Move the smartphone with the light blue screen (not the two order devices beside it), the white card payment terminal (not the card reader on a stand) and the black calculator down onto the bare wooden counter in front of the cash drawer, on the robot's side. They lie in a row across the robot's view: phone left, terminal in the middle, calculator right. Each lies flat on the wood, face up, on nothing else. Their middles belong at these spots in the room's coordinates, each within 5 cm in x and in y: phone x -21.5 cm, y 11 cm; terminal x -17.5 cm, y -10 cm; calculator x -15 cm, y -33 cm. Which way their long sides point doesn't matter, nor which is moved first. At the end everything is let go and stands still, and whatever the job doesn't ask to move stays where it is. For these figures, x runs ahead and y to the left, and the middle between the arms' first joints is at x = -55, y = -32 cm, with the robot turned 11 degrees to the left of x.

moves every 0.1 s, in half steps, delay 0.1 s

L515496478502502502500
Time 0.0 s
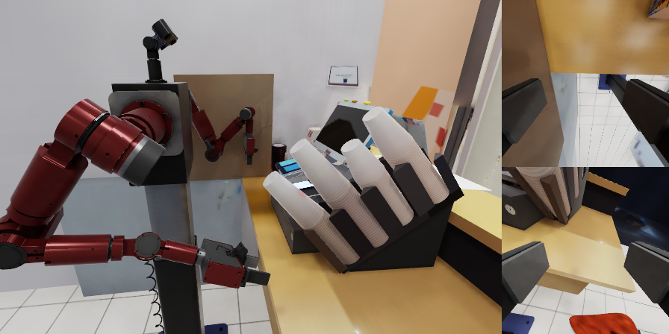C520 R507613374591539514526473407078e376578355 L497613590497600499515500401078e453589585

L530492454503502506500
L548486432507504507500
L557484419509504507500
L558480413509504505500
L556478411512504504500
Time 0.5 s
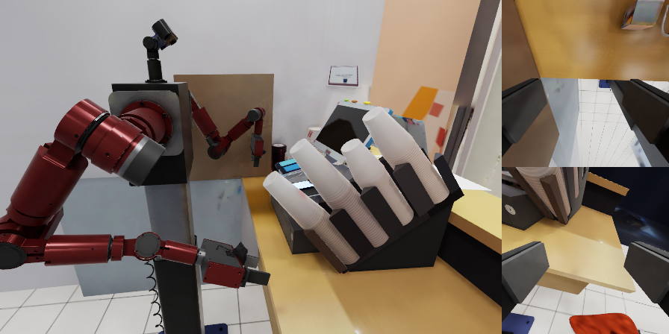C520 R507613374591539514526473407078e376578355 L508611574491599506512507401078e463582576

L556478411514502502500
L556478411514500498500
L554478410515498492500
L552476410518496486500
L551478408521494479500
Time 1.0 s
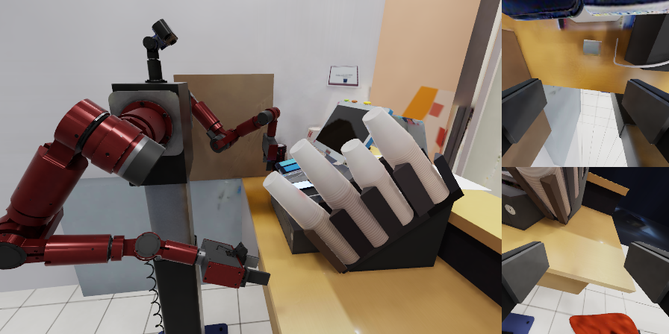C520 R507613374591539514526473407078e376578355 L523606550493598520514521403078e473569559

L551480408522492473500
L553490408515490464500
L555496408508486453500
L556516415490488454500e490512483
L559532421476492456500e489530507
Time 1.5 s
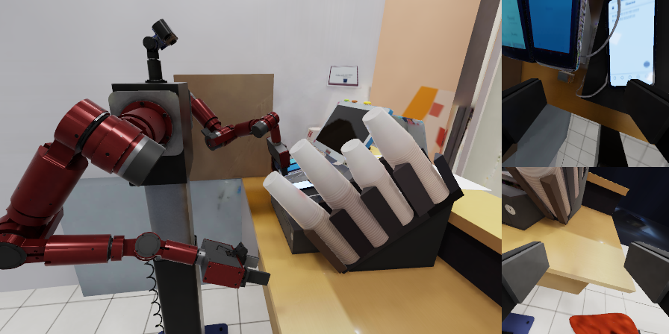C520 R507613374591539514526473407078e376578355 L539603526524592532535523409078e473562543

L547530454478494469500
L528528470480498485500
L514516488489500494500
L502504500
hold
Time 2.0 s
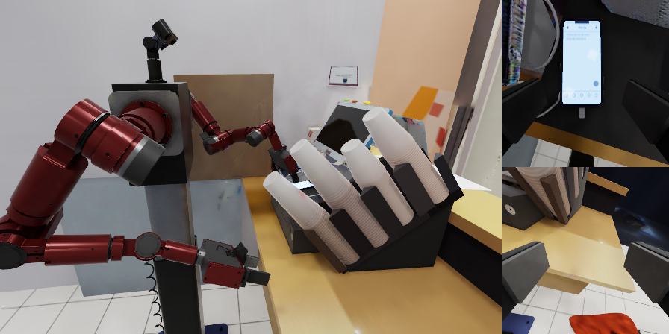C520 R507613374591539514526473407078e376578355 L548609515542589518540500408078e471567545

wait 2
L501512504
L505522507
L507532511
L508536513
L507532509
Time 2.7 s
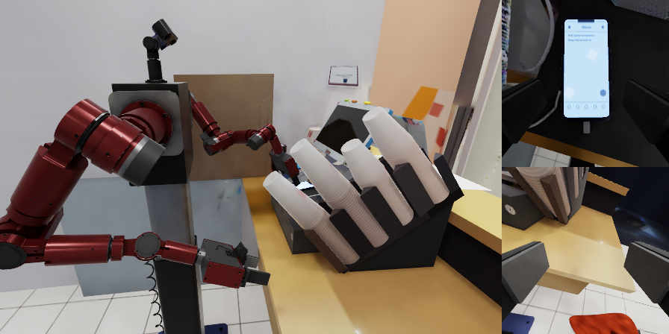C520 R507613374591539514526473407078e376578355 L550614517542589518539500408078e471569546

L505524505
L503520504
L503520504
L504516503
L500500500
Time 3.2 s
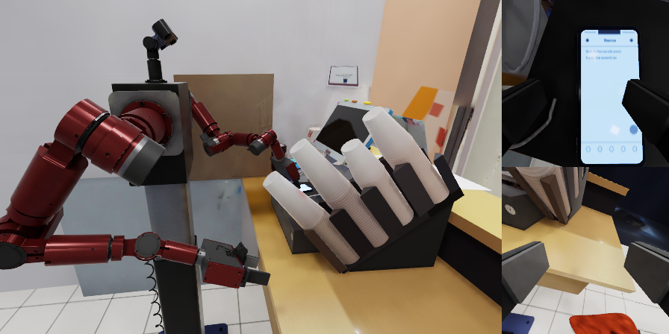C520 R507613374591539514526473407078e376578355 L551619518542589518540500408078e470570547

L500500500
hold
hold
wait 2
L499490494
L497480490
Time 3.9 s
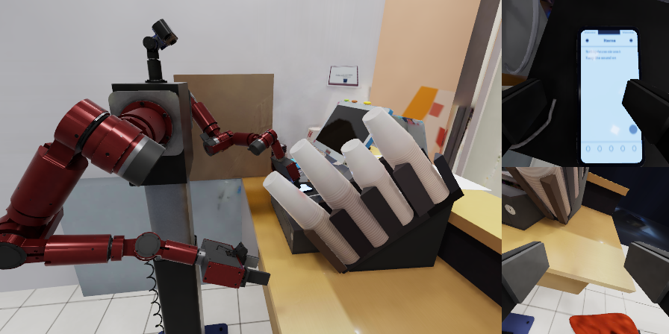C520 R507613374591539514526473407078e376578355 L551618518541589518540500408078e471569546

L490486470
L482496453497500504500
L487506460
L496510473498500502500
L499516490
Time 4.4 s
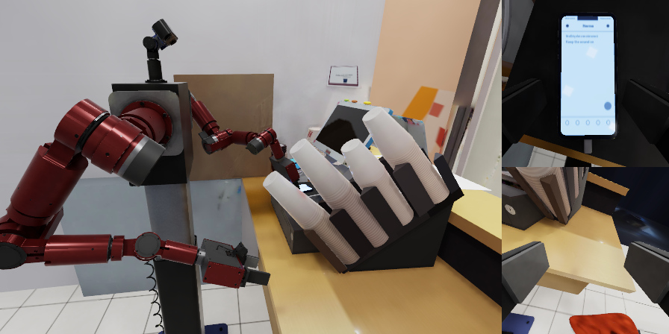C520 R507613374591539514526473407078e376578355 L549617510540590517540500408078e471566541

L504518499e507494507
L504516503e507494509
L505512507
L502508502
hold
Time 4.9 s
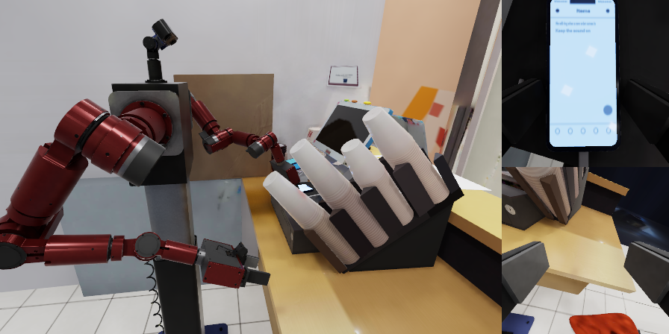C520 R507613374591539514526473407078e376578355 L549621509539590516540499408078e471565542

hold
hold
L500500500500500500460
L500500500500500500460
L500500500500500500460
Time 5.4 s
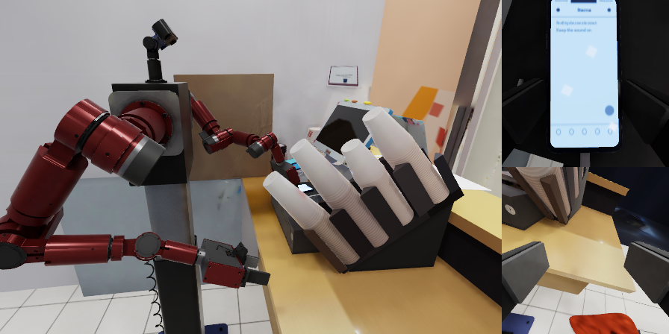C520 R507613374591539514526473407078e376578355 L549621509539590516540499408072e471565542

L500500500500500500460
L500500500500500500460
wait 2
L496494499
L492488501
L466478499
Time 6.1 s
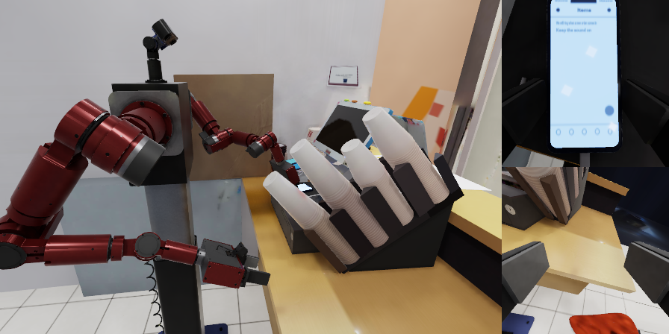C520 R507613374591539514526473407078e376578355 L549620509539590517540499408072e470566542

L441472500500502500490
L417482499
L399488501500504500490
L404494511
L414496523498504502490
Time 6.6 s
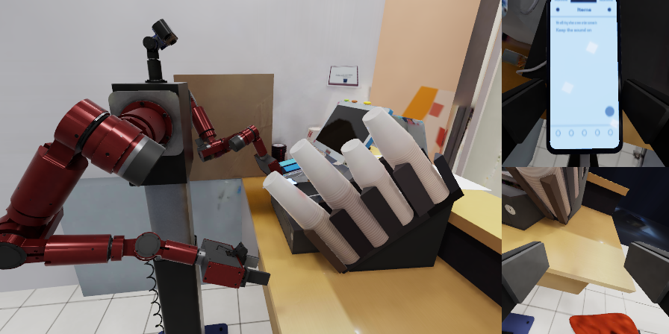C520 R507613374591539514526473407078e376578355 L528614510540590517539500408072e463579546

L431502545498498502490e446556513
L447508565500494500490e444554515
L459516581500492502490
L473516597500492500490
L478516604500490500490
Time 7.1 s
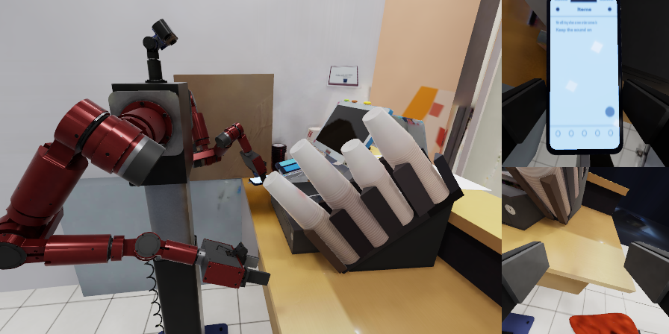C520 R507613374591539514526473407078e376578355 L513614527539590518542499409072e451592553

L478518606500490500490e456534544
L480518606500492500490e450532540
L478524602500490502490
L485536593
L489550581
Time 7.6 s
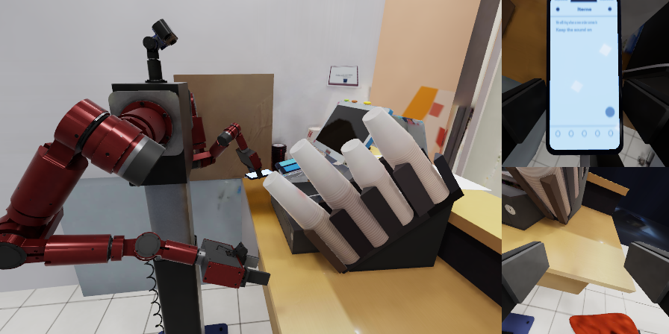C520 R507613374591539514526473407078e376578355 L508620554538590520549499413072e440600568

L495568566502508502490
L503582553502516502490e436516554
L504586547502516500490e440512544
L501586536500514502490
L499560524502508502490
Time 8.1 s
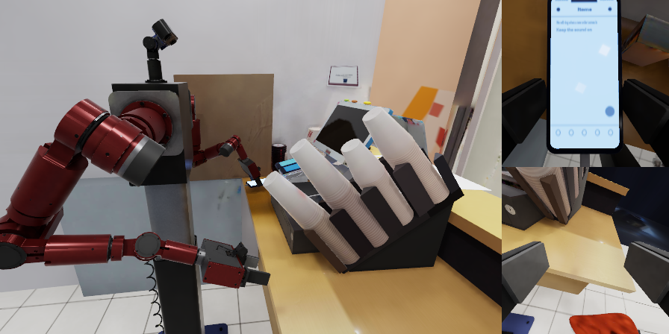C520 R507613374591539514526473407078e376578355 L509639569540590516539498408072e427604582

L496532512
L497518504
L500512502
L500506500
hold
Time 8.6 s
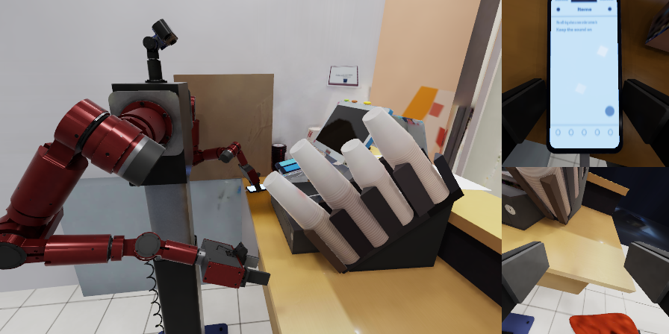C520 R507613374591539514526473407078e376578353 L509647571540590516537500407072e423604586

hold
hold
R507512509511490506500 L500500500500500500514
R516524516524480513500 L500500500500500500507
R521530527532470520500
R523536537537464525500
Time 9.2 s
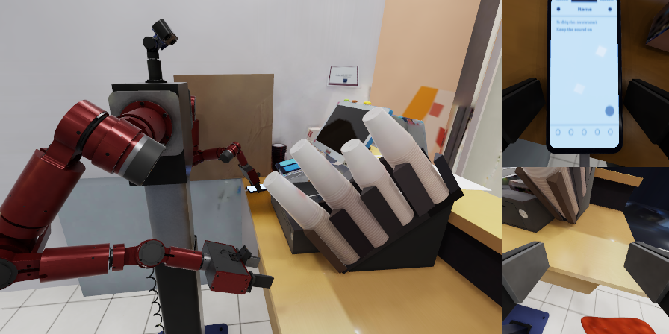C520 R509617377586543529536490407078e385578338 L509647571540590516537500407081e423604586

R518536549536466531500 L500474502
R513536556534470535500 L500446502
R503528571529476542500 L501424506495500507500
R497522582526484550500 L500412512492500517500
R491508596518494549500 L509426511494500511500
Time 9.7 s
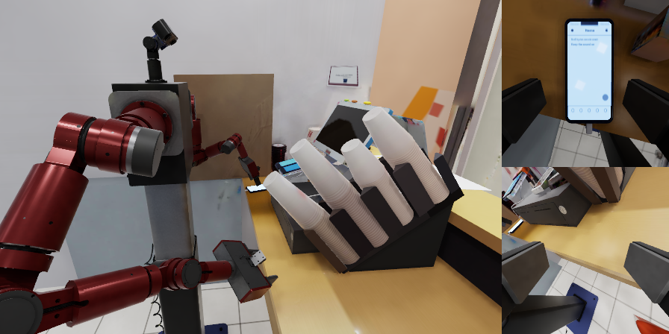C520 R510627395555552565551540424078e421572307 L507635572534593514537500407079e429603585

R488500603511502550500 L509444507495500505500e545486482
R485484613509510550500e611538541 L506472503e521494481
R486474617502518547500e599562572 L506492497
R496462621501528540500
R500454623501534538500
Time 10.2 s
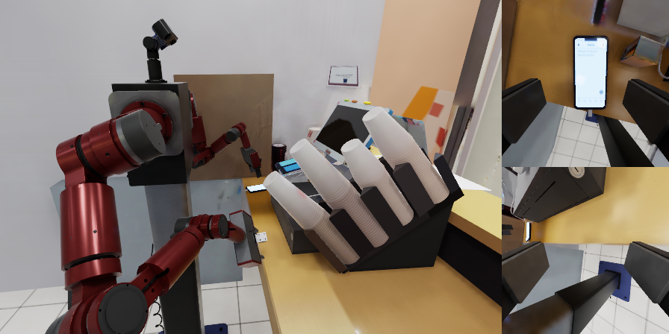C520 R505628422533570563514563423078e451580318 L508626574529595511538499407079e438600583

R516448617502542531500
R534442609503552523500e552562685
R548444591506554513500e527544675 Le498504484
R562444577510556503500 Le497504479
R578452553509558495500
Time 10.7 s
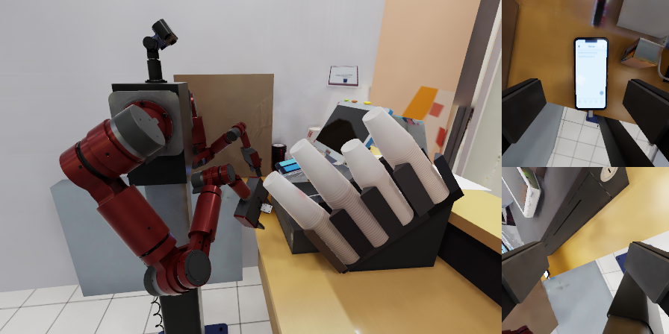C520 R515616447543578546462562431078e466596359 L509626574530595511537500407079e437600581

R586456538510558487500
R594462521510556483500e501492585
R599466513513554480500e498488574
R602472504515554476500
R606472494516552474500 Le498504482
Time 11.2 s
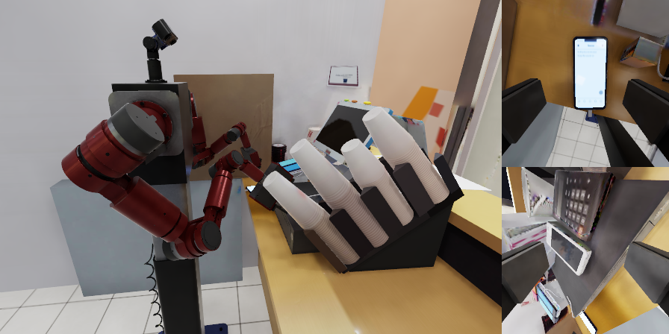C520 R542605452574565520443575468078e470593384 L509626574529595511537499407079e437601580

R607476488516552474500 Le497504479
R607476484518552472500
R584486489513536480500e513470550
R563498496506520487500e509474540
R550514501503510494500
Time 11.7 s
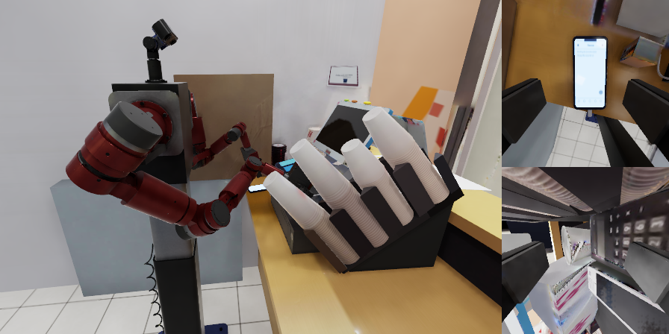C520 R568601449589545492455589503078e475586396 L509626574529595511537499407079e437601578

R546518504
R532514502 Le499502480
R520508501 Le497502477
R510504501
hold
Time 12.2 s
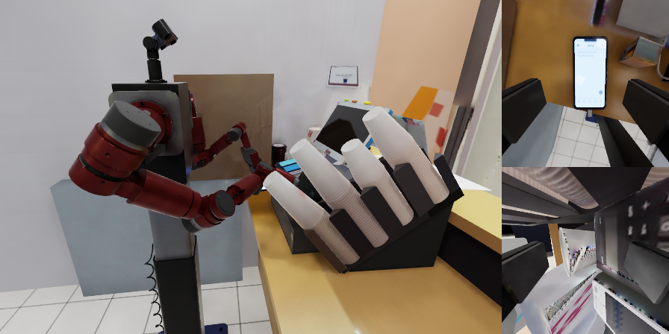C520 R577605450589544490457590505078e477581400 L509626574529595511537499407079e437601576

hold
hold
hold
hold
hold
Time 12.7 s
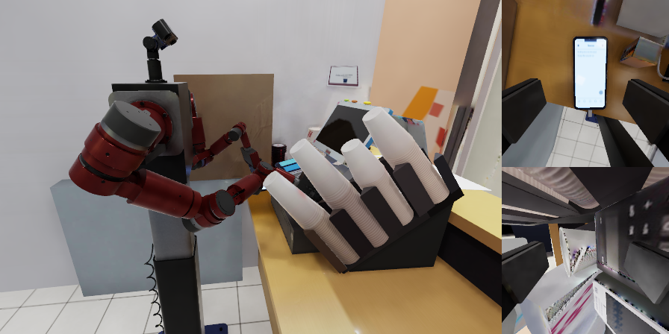C520 R578605450589544490457590505078e478581400 L509626574529595511537499407079e437601575

hold
hold
R500502500
hold
R500502500
R500504500
hold
R500504500
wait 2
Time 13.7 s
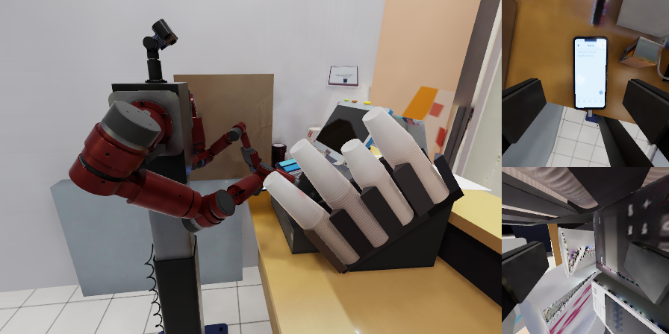C520 R578605450589544490457590505078e477581400 L509626574529595511537499407079e437601575

R498502500
R498504500
R500504500
hold
R500500500
hold
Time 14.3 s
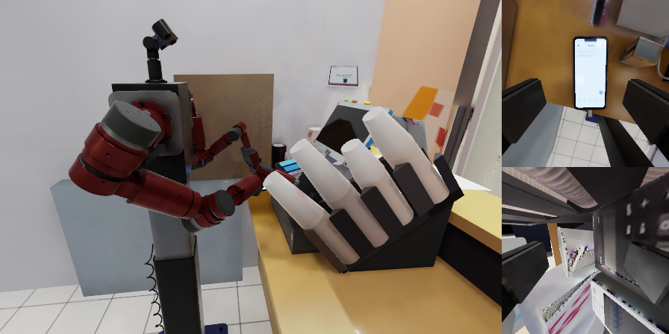C520 R577606450590543490457590505078e477581400 L509626574529595511537499407079e437601575

R500498500
hold
R500500500
R500504500
R498506500
R494504499
R488504498
R484504498
R480504497
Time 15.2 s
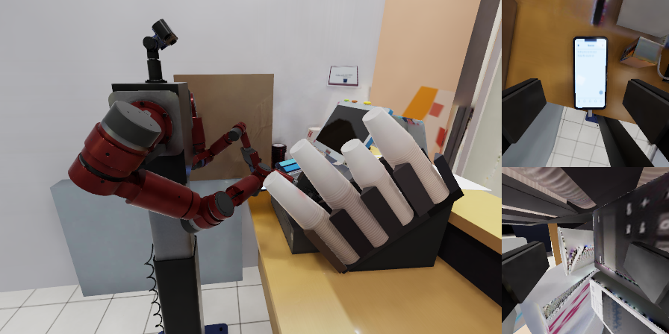C520 R576606450590543490457590505077e476582400 L509626574529595511537499407079e437601575

R478504497
R478506497
R476506495
R476506495
R476506497
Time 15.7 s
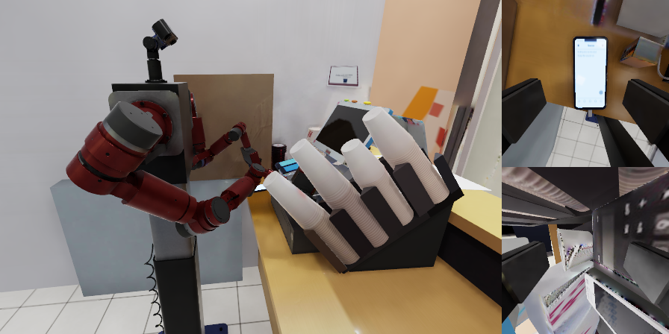C520 R570606449590543490457590505077e474585398 L509626574529595511537499407079e437601575

R476506497
R476506497
R476506497
R476506497
R462514495e477520489
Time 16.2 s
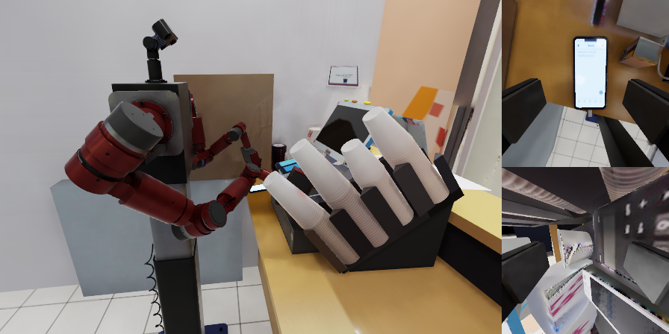C520 R565605449590543490457590505077e471588397 L509626574529595511537499407079e437601575

R472510496
R466514495e479516491
R474510497
R476508497
R476506497
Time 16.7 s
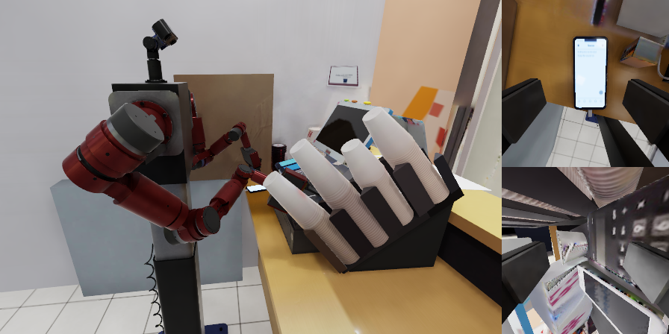C520 R559606448590542490458591505077e467591395 L509626574529595511537499407079e437601575

R460516495e473518492
R470510496
R470514496e481512493
R476510497
R472518496e478512495
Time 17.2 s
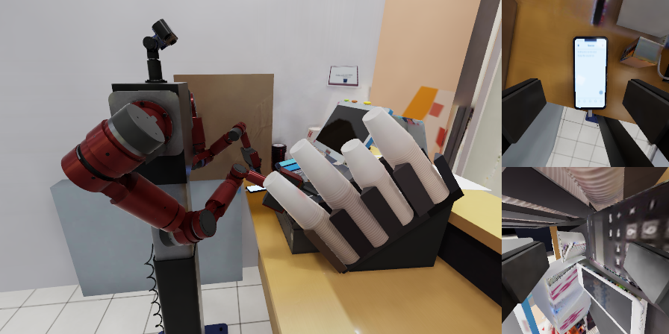C520 R553606447590543490458591505077e464593394 L509626574529595511537499407079e437601575

R482510498
R468522496e474514495
R478512497
R484508498
R482514496e487508494
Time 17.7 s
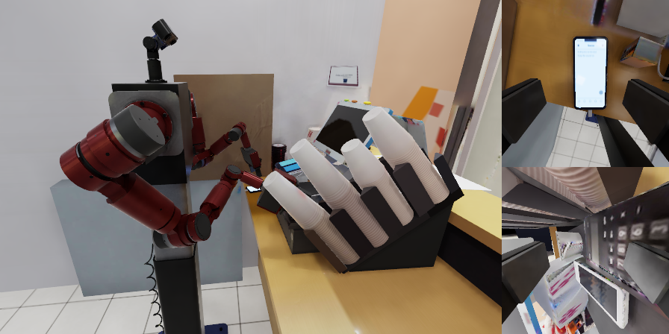C520 R549606447590542491458591505076e461594394 L509626574529595511537499407079e437601575

R486510496
R492488497
R492474497
R498478500
R502492502
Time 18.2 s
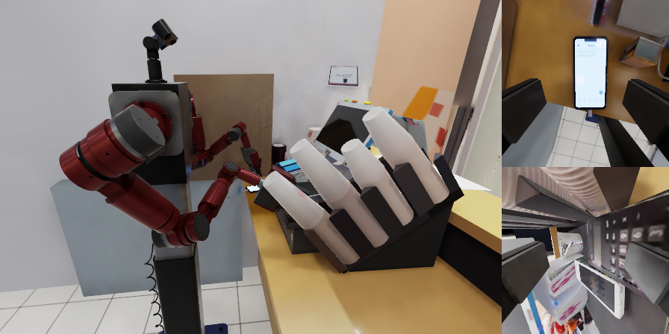C520 R546603446589544490457590504077e460595394 L509626574529595511537499407079e437601575

R500500500
R500502500
R500500500
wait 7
R512502504500498502500
R525502507499496504500
R537498511501494504500
R545498512501494506500
